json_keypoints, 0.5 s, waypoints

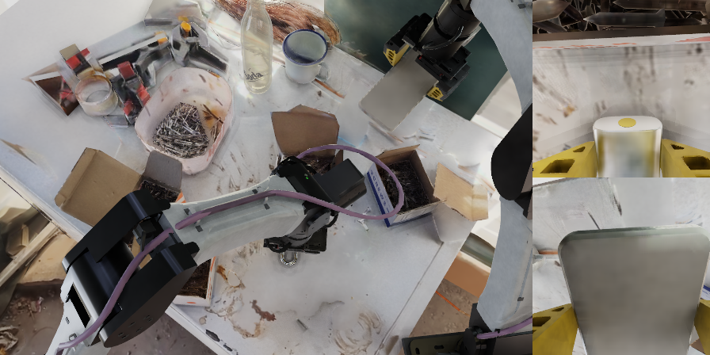R 445 -278 159, 11 10 -99, -74 -65 -15, 75. L 223 -46 17, 13 1 -99, -19 -98 -4, 37. Camera -27 22 807, 42 -4 -90, -10 -100 0
{"right": {"points": [431.9, -290.5, 277.4, 480.1, -247.7, 165.7, 409.6, -309.2, 151.7]}, "left": {"points": [207.4, -47.7, 135.6, 217.6, -74.5, 15.6, 228.6, -18.1, 17.7]}}

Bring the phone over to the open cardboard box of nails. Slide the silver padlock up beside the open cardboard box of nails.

{"right": {"points": [396.9, -277.3, 324.5, 436.5, -235.0, 216.0, 395.4, -267.4, 201.9]}, "left": {"points": [211.8, -47.5, 136.8, 228.5, -61.2, 18.3, 232.7, -41.7, 18.3]}}
